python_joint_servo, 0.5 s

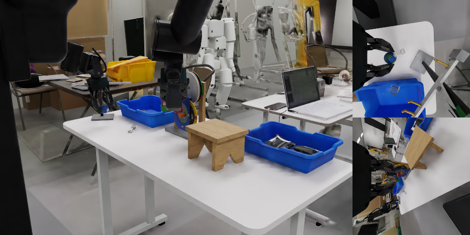R joints -96 -74 146 -125 118 4 14, 348 -165 242, 50 58 -64, -75 66 0, 39. L joints -3 48 -29 -95 133 -17 59, 383 371 85, 22 4 -98, 97 -15 21, 43. Camera -436 -1059 540, 64 71 -30, 75 -67 -1
right.servo_j([-1.671, -1.288, 2.550, -2.184, 2.063, 0.066, 0.248])
right.gripper.move(0.039)
left.servo_j([-0.059, 0.841, -0.511, -1.664, 2.317, -0.304, 1.034])
left.gripper.move(0.043)

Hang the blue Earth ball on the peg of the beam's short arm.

right.gripper.move(0.040)
left.servo_j([-0.106, 0.844, -0.714, -1.722, 1.927, -0.415, 1.184])
left.gripper.move(0.000)
